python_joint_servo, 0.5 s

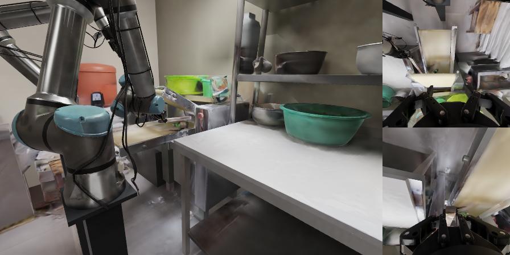R joints 120 -69 137 -200 -101 12, 435 38 133, 66 16 -73, -23 97 1, 25. L joints 71 -127 112 -104 -81 -17, 375 362 487, 50 0 -87, -1 100 -1, 88. Camera -78 -794 378, 63 72 -29, 75 -66 0
right.servo_j([2.091, -1.197, 2.391, -3.494, -1.762, 0.216])
right.gripper.move(0.025)
left.servo_j([1.248, -2.219, 1.958, -1.811, -1.418, -0.291])
left.gripper.move(0.088)

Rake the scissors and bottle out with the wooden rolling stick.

right.servo_j([1.732, -0.893, 2.172, -3.624, -1.200, -0.354])
right.gripper.move(0.000)
